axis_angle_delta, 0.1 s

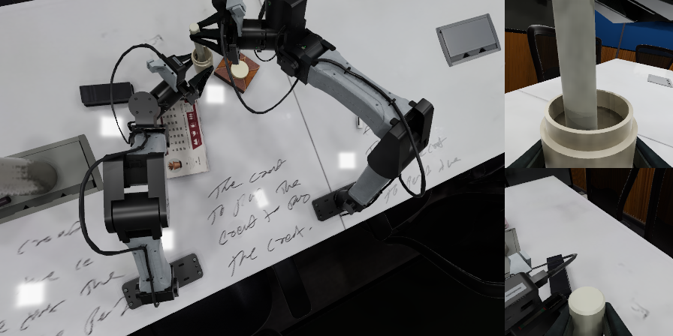R 502 11 228, 41 87 -28, 89 -45 -10, 19. L 481 6 131, 39 -91 13, -91 -37 18, 49. Camera 210 136 775, -2 -23 -97, -35 -91 22

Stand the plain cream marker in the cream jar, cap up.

right position: -0.2 0.2 -1.9; rotation: 0.59 -0.68 0.43 2.3; gripper: 0.0
left position: 0.0 0.0 0.2; rotation: -0.49 -0.67 -0.55 0.4; gripper: 0.7
